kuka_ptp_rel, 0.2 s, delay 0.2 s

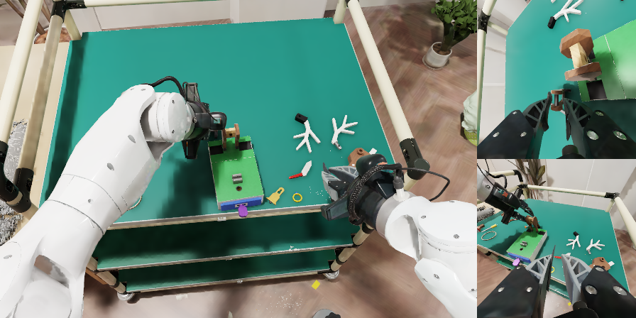R joints -83 -33 70 -121 67 40 -19, 487 -185 161, 75 31 -58, 38 -93 0, 19. L joints 25 -80 -26 -40 17 10 -45, 675 30 77, 51 -31 -80, -82 9 -56, 21. Camera 179 6 746, 51 -5 -86, -9 -100 1

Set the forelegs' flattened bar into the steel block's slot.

R: GRIP(18.9)
L: PTP_REL {A1 -0.40, A2 -1.61, A3 0.08, A4 3.24, A5 0.08, A6 -1.46, A7 0.81}
